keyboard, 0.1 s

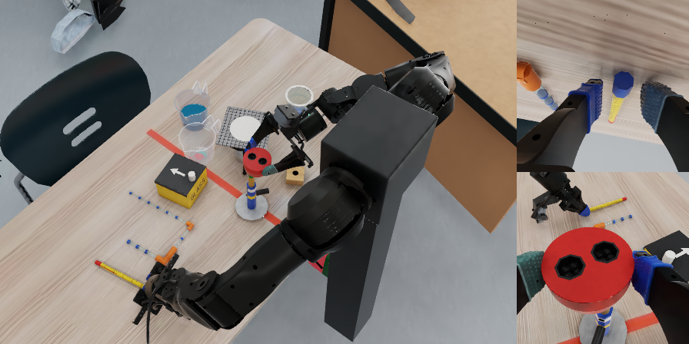R 6 996 706, -79 33 -51, -55 -1 84, 62. L -242 1191 493, -47 81 35, -46 11 -88, 29. Camera 1206, 1 83 56, 100 -1 0

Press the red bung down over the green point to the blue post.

R> f1 x40 L> r9
